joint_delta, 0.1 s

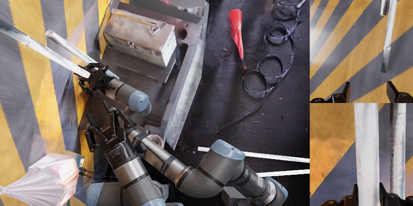R joints -35 -132 -59 1 97 -3, 620 476 1342, 45 88 -17, 89 -45 3, 32. L joints -87 -66 -85 -31 118 167, 408 268 1718, 85 53 -3, -52 83 -20, 57. Camera 298 4 2526, 16 13 -98, 3 -99 -13

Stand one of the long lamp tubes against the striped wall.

R501497503492499498527 L500500500500500500501
